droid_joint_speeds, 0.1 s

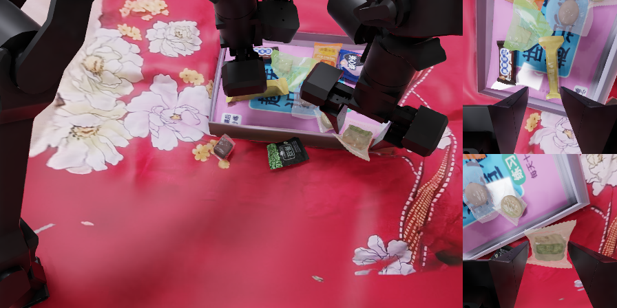R joints -15 107 78 -63 0 58, 278 -130 59, -2 -2 -100, -42 -91 3, 50. L joints 21 124 105 -60 0 45, 387 56 65, 15 -10 -98, -97 -22 -13, 42. Camera -50 10 549, 48 7 -87, 15 -99 0

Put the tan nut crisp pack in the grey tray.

[-0.43, 0.92, 1.13, -0.21, -0.01, 1.30, 0.46, -0.20, -0.46, -0.61, -0.24, 0.03, -1.65, 0.49]
